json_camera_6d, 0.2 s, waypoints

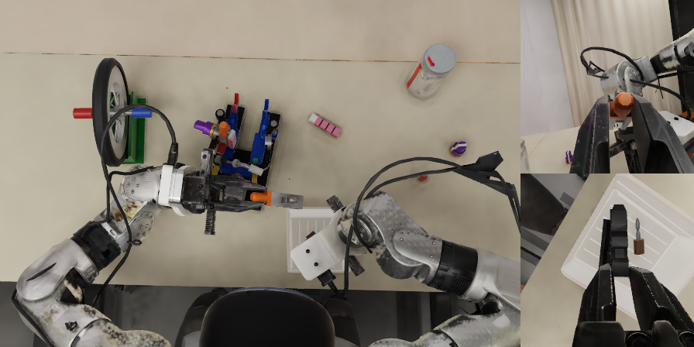R 108 106 869, -20 30 93, -54 -83 15, 12. L -4 30 724, 91 4 -41, -9 99 -9, 12. Camera 938, 0 -25 -97
{"right": {"position": [0.108, 0.106, 0.869], "rotation": [-0.816, 0.475, -0.330, -0.541, -0.828, 0.147], "gripper": 0.012}, "left": {"position": [-0.004, 0.030, 0.724], "rotation": [-0.401, -0.118, -0.909, -0.088, 0.992, -0.090], "gripper": 0.012}}

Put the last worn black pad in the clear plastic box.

{"right": {"position": [0.109, 0.106, 0.883], "rotation": [-0.815, 0.477, -0.330, -0.540, -0.831, 0.132], "gripper": 0.000}, "left": {"position": [-0.004, 0.030, 0.724], "rotation": [-0.407, -0.129, -0.904, -0.093, 0.991, -0.099], "gripper": 0.000}}
